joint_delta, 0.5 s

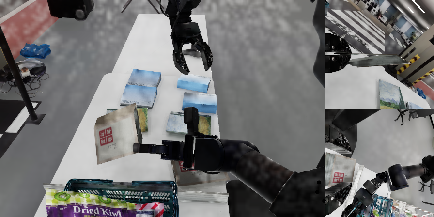R joints 48 -147 -8 -102 -75 -41 46, 356 -106 341, -29 74 -60, 93 37 0, 62. L joints 138 141 99 -97 20 22 33, 541 56 149, 88 -35 -33, -48 -56 -68, 2. Camera 443 616 764, 2 -78 -63, -100 -3 0

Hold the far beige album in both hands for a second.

R500500500500500500500499 L610347528472574111384498
